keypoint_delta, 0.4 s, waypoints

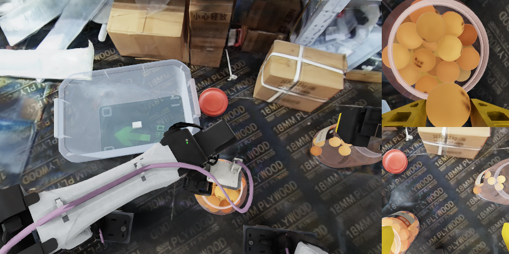R 333 363 102, 6 89 45, 99 -1 -12, 94. L 42 582 10, 29 92 -28, -19 -23 -96, 38. Camera 844, 0 96 27, 100 0 0

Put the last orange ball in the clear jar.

R500500500 L508502502503495495504496485
